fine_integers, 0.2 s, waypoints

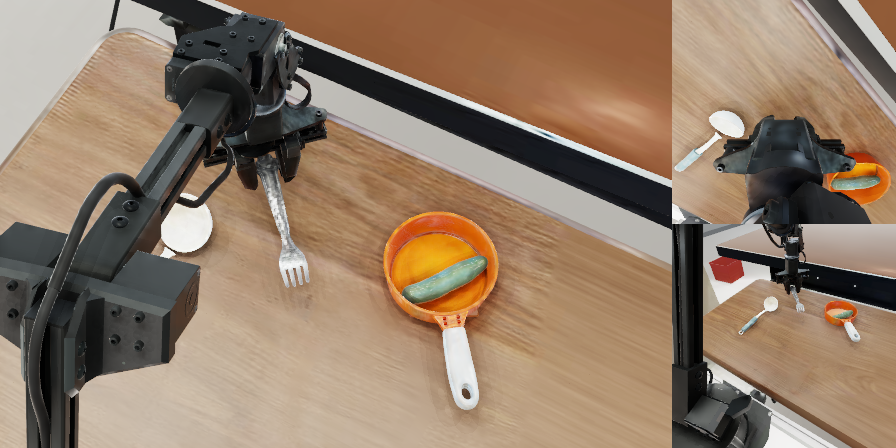R 400 63 52, -3 -1 -100, 65 -76 -1, 20. Camera 10 -175 804, 43 19 -88, 41 -91 0
39954,6269,5151,-29422,-10940,459,1990

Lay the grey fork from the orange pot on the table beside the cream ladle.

40096,6344,3745,-29646,-10571,551,1740
